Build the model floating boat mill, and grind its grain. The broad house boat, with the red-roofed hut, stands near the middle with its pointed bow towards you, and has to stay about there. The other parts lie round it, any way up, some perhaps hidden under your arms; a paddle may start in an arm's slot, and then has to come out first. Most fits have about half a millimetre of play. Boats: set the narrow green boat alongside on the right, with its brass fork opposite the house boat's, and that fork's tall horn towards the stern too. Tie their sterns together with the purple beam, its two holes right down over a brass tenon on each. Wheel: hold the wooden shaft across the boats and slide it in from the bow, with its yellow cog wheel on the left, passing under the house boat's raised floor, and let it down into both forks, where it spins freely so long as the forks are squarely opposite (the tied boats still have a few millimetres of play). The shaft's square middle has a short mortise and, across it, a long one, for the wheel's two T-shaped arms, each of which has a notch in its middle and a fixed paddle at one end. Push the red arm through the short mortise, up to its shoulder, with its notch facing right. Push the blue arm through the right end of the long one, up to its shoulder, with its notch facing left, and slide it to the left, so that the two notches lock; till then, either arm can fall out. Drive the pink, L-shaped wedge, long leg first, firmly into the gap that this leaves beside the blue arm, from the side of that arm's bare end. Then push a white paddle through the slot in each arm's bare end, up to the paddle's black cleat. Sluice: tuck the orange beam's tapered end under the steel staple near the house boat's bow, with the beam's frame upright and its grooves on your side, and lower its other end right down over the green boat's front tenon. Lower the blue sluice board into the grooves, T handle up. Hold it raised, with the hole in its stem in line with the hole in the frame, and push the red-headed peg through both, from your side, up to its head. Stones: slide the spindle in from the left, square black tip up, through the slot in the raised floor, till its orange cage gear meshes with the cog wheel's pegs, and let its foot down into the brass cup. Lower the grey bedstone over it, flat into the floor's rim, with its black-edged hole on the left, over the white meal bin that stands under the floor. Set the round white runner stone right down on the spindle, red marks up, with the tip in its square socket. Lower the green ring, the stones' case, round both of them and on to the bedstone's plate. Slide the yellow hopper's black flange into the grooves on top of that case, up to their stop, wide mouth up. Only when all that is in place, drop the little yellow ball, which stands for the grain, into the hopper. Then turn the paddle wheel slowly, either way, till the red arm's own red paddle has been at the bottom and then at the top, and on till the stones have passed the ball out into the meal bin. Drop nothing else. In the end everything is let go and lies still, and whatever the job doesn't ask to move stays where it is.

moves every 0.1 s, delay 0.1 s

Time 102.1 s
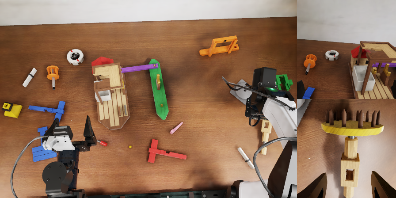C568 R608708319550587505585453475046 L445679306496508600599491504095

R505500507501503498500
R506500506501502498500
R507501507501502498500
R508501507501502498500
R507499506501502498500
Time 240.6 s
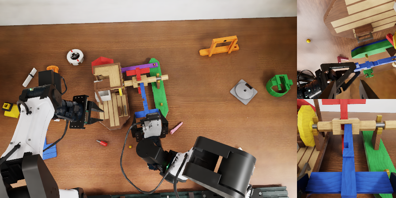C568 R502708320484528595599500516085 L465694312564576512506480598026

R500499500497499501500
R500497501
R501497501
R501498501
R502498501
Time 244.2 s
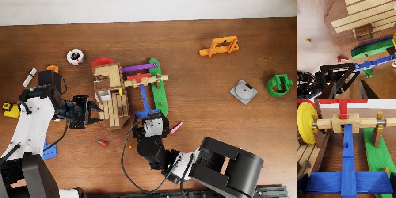C568 R502708320483531593598502518085 L465694312564576512506480598026

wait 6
R500500501
R499500502500501499500
R498499503
R498499505500502499500
R498499506
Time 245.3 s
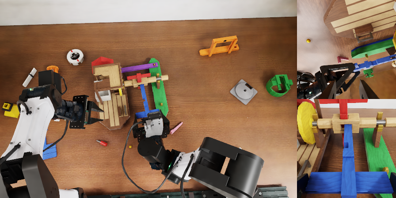C568 R502709320482532593598501518085 L465694312564576512506480598026

R497498508
R496497509
R496497510
R496497511
R500500500500500500500
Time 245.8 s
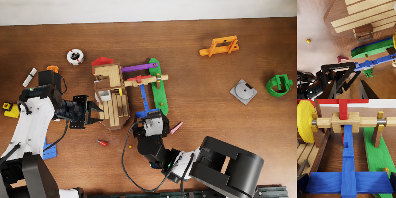C568 R502709321482532593598501518085 L465694312564576512506480598026

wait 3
R500499501
R499497501501500501500
R499497501
R499498501
R499498501
R499498501
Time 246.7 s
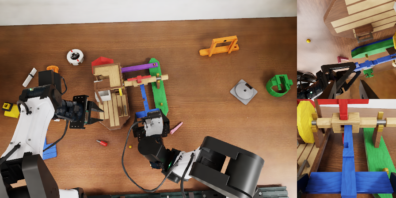C568 R502709321482532593598501519085 L465694312564576512506480598026

R499498501
R499498501
R499498501
R499498501
R499498501
R499499501
R499499501
R499499501
R499499501
R499499501
R499499501
R499499501
R499499501
R499499501
R499499501
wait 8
R499499500
R500500499
R500498499
R500498499
R500498499
R500498499
R500498499
R500498499
R500498499
R500498499
R500498499
hold
hold
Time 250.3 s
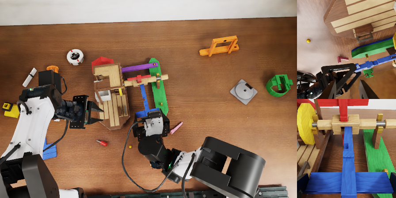C568 R502708321482531593598501519085 L465694312564576512506480598026

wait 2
R498500496500499499500
R497500494500498499500
R497500495
R498502496
R500502498499500499500
R502502501
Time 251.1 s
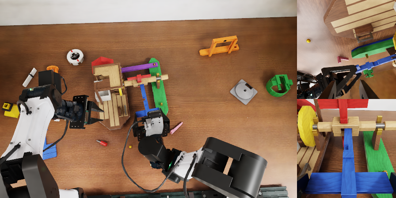C568 R502707321482531593598501518085 L465694312564576512506480598026

R502502502
R501503500
R501503500
R501503500
R500503500
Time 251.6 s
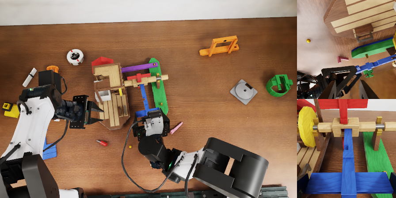C568 R502706321482531593598501518085 L465694312564576512506480598026

R501504500
R501504500
R501504500
R501505500
R501504500
R501504499
R501504500
R500504500
R500505499
R501504500
R501504500
R501505499
R501504500
R501505500
R500504500
R501504500
R501504500
R501504500
R500504500
R501504500
R500504499
R500504499
R500504500
R500502502500500499500
R500500503
R500500504
R499500505
R499500506
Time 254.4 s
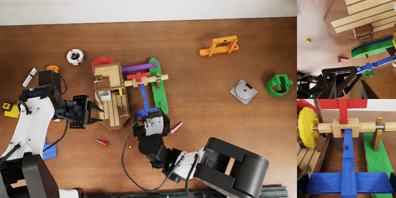C568 R502706321482531593598502519085 L465694312564576512506480598026

R498500507
R498500509
R500500500
R500500500
hold
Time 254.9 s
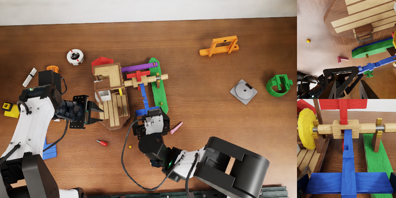C568 R502706322482531593598502519085 L465694312564576512506480598026

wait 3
R500501500
hold
R500501501
R500501502499500499500
R499501504
R499501505
R499501506
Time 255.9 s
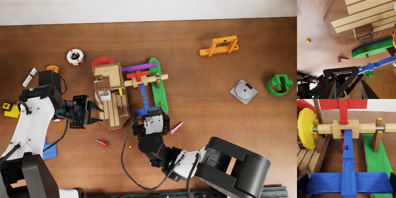C568 R502706322482531593598501519085 L465694312564576512506480598026

R499501507
R498501508498500500500
R498501508
R498500509
R498500509
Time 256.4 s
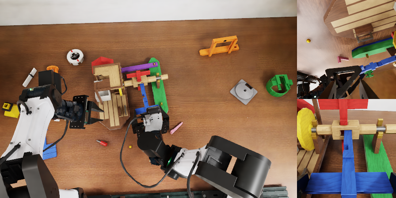C568 R502706324482533593598501518085 L465694312564576512506480598026

R498500509498499500500
R498500509
R498500509
R498500509
R498500508
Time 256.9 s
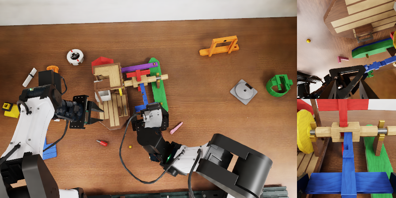C568 R502705326482534592598501519085 L465694312564576512506480598026

R498500506
R499501505
R499501504
R499501504
R499501504
R499501504
R499501504
R499501503
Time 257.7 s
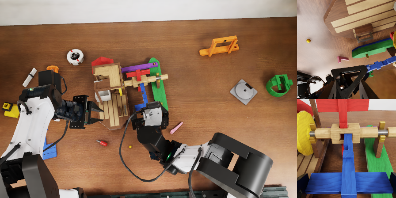C568 R501705327482534592598502519085 L465694312564576512506480598026

R499502502
R499502501
R499503500
R499503500
R499503500
R499503500
R499503500
R499503500
R499503500
R499503499
R500503499
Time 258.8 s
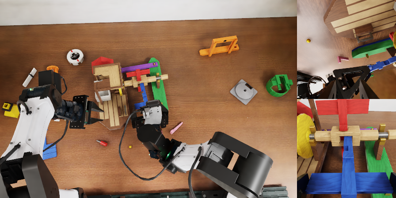C568 R501705328482534592598502519085 L465694312564576512506480598026

R500503499
R500503498
R500503498
R500503498
R500503498
R500504501
R499505503
R499504506
R498504507500500499500
R498503508
R498502508
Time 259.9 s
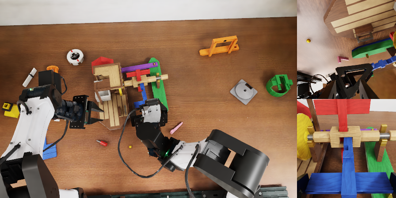C568 R500706330483534593598501518085 L465694312564576512506480598026

R499502506
R499501507
R498501508
R499501507
R499502507500500499500
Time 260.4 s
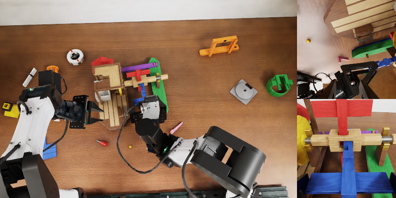C568 R500706333483534593598501518085 L465694312564576512506480598026

R498501508
R499501507
R499501507
R499501508
R498501509
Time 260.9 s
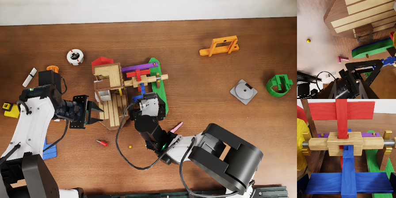C568 R499706335484534593598500517085 L465694312564576512506480598026

R498501508
R499501507
R499501506
R499501506
R499501505
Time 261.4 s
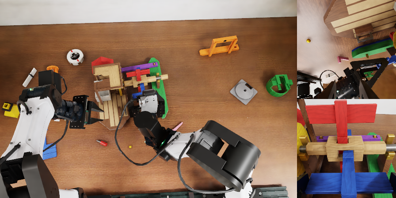C568 R499706338484534593599500517085 L465694312564576512506480598026

R499501503
R500501502
hold
hold
hold
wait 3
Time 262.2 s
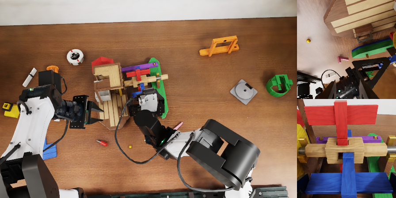C568 R499706339483534593598500518085 L465694312564576512506480598026

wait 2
R499501500
hold
R499502500
R498501499
R497501499500499500500
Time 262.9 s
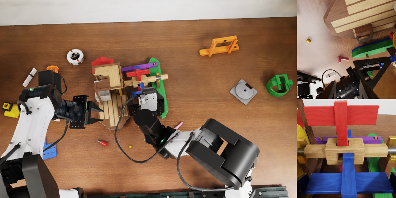C568 R499706339483534593598500518085 L465694312564576512506480598026

R496501498
R495501498500498500500
R495501498
R494501497500497500500
R494501497500497500500
R494501497500497500500
R494501497500497500500
R494501497500497501500
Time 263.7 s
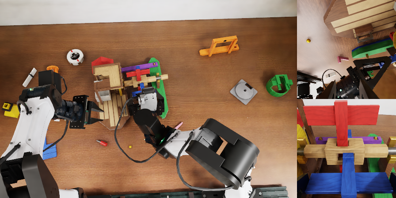C568 R499706340483534593598499518085 L465694312564576512506480598026

R494501497500497501500
R494501497500497501500
R494501497500497501500
R494501497500497501500
R494501497500497501500
R494501497499497501500
R494501497499497500500
R495500497
R494500495500497500500
R492501492500496500500
R492501491500496500500
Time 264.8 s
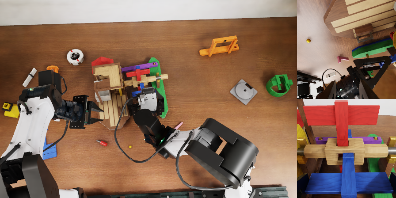C568 R498706340483533593598499518085 L465694312564576512506480598026

R493501493500496500500
R494501493500496500500
R495501494499497500500
R496502496
R497501497499498501500
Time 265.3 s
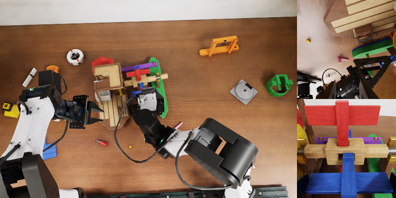C568 R498706340483533593598498518085 L465694312564576512506480598026

R498502498
R497502498
R496502497
R495502496
R495502496
R495502496
R495502496
R495501496
R496502497
R497501498
R498501498
R498501498
R497501497
R497501497
R498501498
R498501498
R498501498
R498501498
R498501498
R498501498
R498501498
R498501498
R499501498
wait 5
R498501498
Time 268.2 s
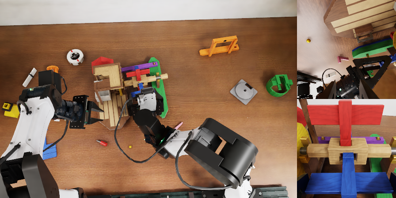C568 R498707340482533592598499520085 L465694312564576512506480598026

R497501496500499499500
R497500497
R498500497
R498500498
R499500498
R499500498
hold
hold
R499500498
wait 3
R498500499
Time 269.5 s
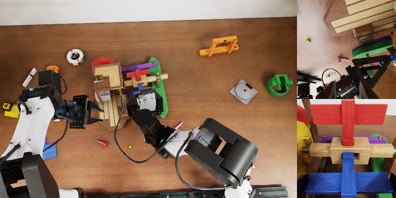C568 R497707339481534592598499521085 L465694312564576512506480598026

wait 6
R502501500500501499500
R505502500
R507502499500502498500
R507502499500502497514
R507502499500502498511
R508501501501502498506
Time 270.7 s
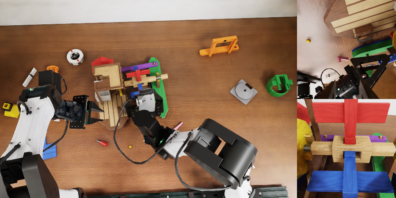C568 R496707338480534592598498522095 L465694312564576512506480598026

R511501503501504499500
R511501504501504499500
R511501504500504499500
R510500501500503500500
R508498499
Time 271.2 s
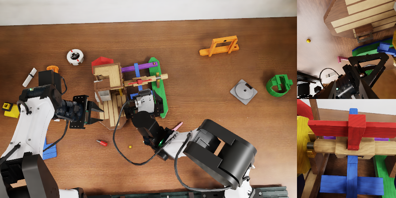C568 R496707338480534592597497522095 L465694312564576512506480598026

R507497499500502501500
R509497500
R511497502501503501500
R511496503501503501500
R511497502501503501500
R511497502501503501500
R511497502501503501500
R511497503501503501500
R511497502501503501500
R511497502501503501500
R511497502501503501500
R511497502501503501500
R511497502501503501500
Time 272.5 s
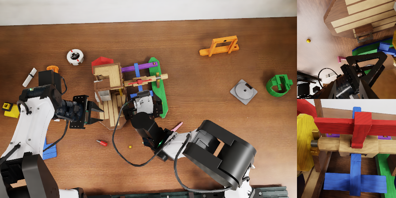C568 R495708337479535591597497523095 L465694312564576512506480598026

R510497503500503501500
R508495504501503501500
R506494503501503502500
R505494503501503502500
R506494503501503502500
R506494504501503502500
R506494504501503501500
R506494503501503502500
R506494503501503502500
R506494503501503502500
R506494503501503502500
R506494504501503502500
R504493503501502502500
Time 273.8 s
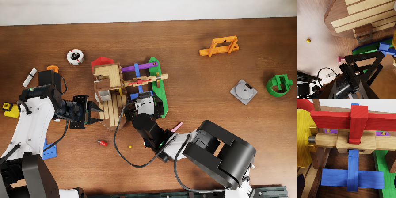C568 R496709336480535591597496523095 L465694312564576512506480598026

R504494493500501501500
R505495484500500500500
R506492479
R504490476
R504489478500501501500
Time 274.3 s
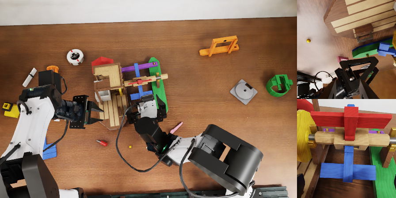C568 R498706331479535591597496523095 L465694312564576512506480598026

R505489482
R505491485500502502500
R503495490
R503496492
R503497492
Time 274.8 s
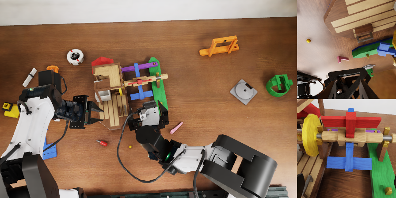C568 R500703326480534592597498522095 L465694312564576512506480598026

R503497490
R502495490
R502496490500501501500
R502496491
R501498494
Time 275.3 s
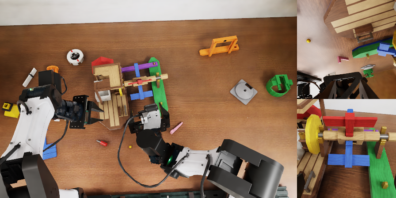C568 R500701323480534592597498522095 L465694312564576512506480598026

R501500497
R501501498
R500501498
R500501498
R500501498
R500501498
R500501498
R500501498
hold
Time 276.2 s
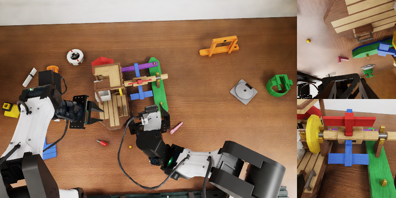C568 R501701322480534592598498522095 L465694312564576512506480598026

hold
hold
R508507500494500498500
R516514501487500496500
R520514500483501499500
R520513501481502502500
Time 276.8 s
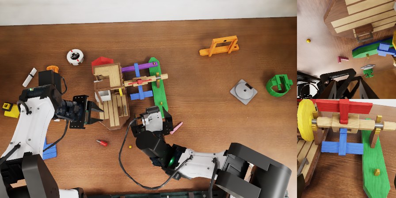C568 R505705320484544589597492521095 L465694312564576512506480598026

R518511498481503505495
R515509497483503506495
R506503499488502508495
R503502501490502507495
R503504501490502505495
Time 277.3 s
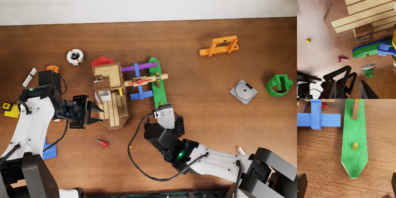C568 R515711317490563577598494518088 L465694312564576512506480598026

R503503503491502505495
R498498505494502506495
R495497508497501506495
R493497511498501505495
R493499512498501505495
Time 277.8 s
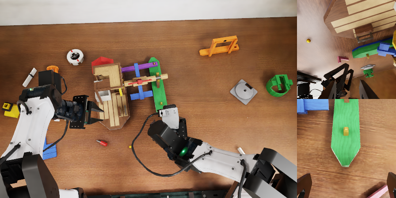C568 R519714316493571570599496515078 L465694312564576512506480598026

R493500513498500504495
R493502513498500504500
R492501511499500503500
R491500510
R491498509
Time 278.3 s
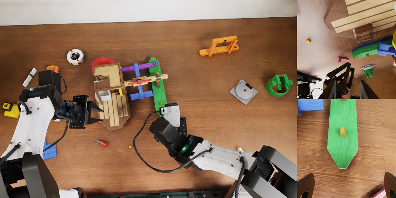C568 R520716317492572569599497514073 L465694312564576512506480598026

R491497509
R491497509
R491497509
R491497509
R491497509
R491497509
R494498507
R497499504
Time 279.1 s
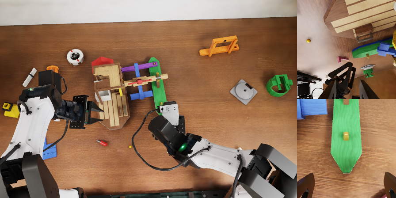C568 R518715318491572569599499514073 L465694312564576512506480598026

R498500502
R498500501
hold
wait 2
R498505509
R497509515
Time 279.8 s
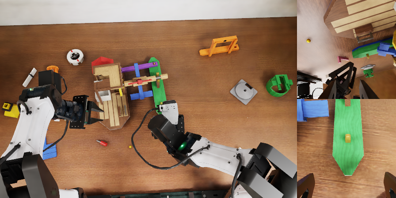C568 R517715320490571569599500514073 L465694312564576512506480598026

R498511516
R498511512
R498509510
R498508508
R499505505
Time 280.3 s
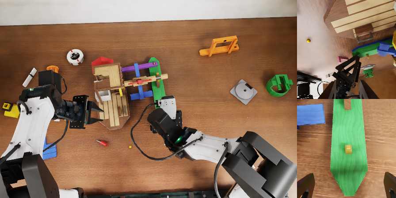C568 R517720325491572569599500513073 L465694312564576512506480598026

R499505504
R499505506
R499506507
R500507506
R499505504
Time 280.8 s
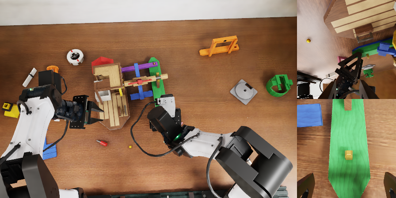C568 R516722327491572569599500513073 L465694312564576512506480598026

R500503502
hold
hold
hold
R500502503501499500500
R500504505
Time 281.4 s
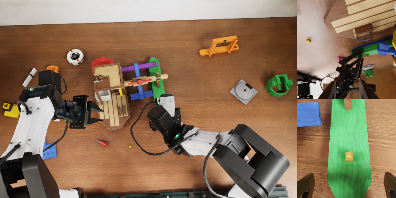C568 R516722328490571569599500514073 L465694312564576512506480598026

R501505503
R501504500
R500500500500499500460
R500500500500499500460
R500500500500499500460
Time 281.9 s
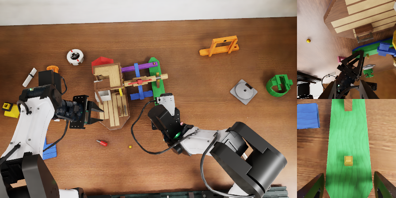C568 R516723329490571570599500514049 L465694312564576512506480598026

R500500500500499500460
R500500500500499500460
R500500500500499500460
hold
hold
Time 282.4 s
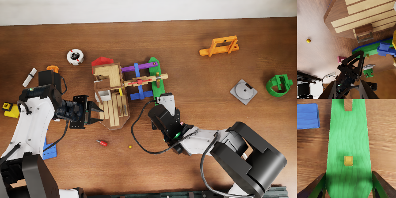C568 R516723329490571569599500514047 L465694312564576512506480598026

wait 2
R500500497
R500500496
R501500493
R502500491
R502500492
R503500492
R503500493
R504500493
